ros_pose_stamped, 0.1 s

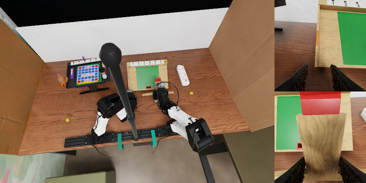R 293 -198 115, 87 -2 -49, -2 -100 1, 50. L 317 18 65, 98 -5 -20, -4 -100 2, 34. Camera -194 -10 1011, 48 -3 -88, -10 -99 -2
right_pose: {position: {x: 0.2926, y: -0.1983, z: 0.1153}, orientation: {x: 0.864, y: -0.009, z: 0.502, w: 0.008}}
right_gripper: {position: 0.0497}
left_pose: {position: {x: 0.3173, y: 0.0177, z: 0.0654}, orientation: {x: 0.775, y: -0.009, z: 0.631, w: 0.023}}
left_gripper: {position: 0.0339}

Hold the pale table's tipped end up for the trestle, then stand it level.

right_pose: {position: {x: 0.2947, y: -0.1994, z: 0.1224}, orientation: {x: 0.858, y: -0.013, z: 0.514, w: 0.009}}
right_gripper: {position: 0.0374}
left_pose: {position: {x: 0.3172, y: 0.0252, z: 0.0634}, orientation: {x: 0.776, y: -0.011, z: 0.631, w: 0.008}}
left_gripper: {position: 0.0341}
